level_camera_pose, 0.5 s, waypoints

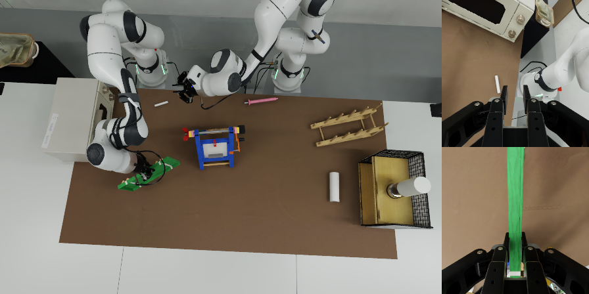R -300 1239 252, 29 96 4, -43 9 90, 17. L -201 1186 601, -74 62 25, -8 -45 89, 25. Camera 1449, 0 96 27, 100 0 0
R425810313529596504457509590017 L450797400426562525492455589025

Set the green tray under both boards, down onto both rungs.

R425808334544590507438524575000 L447797400426563524490455589025
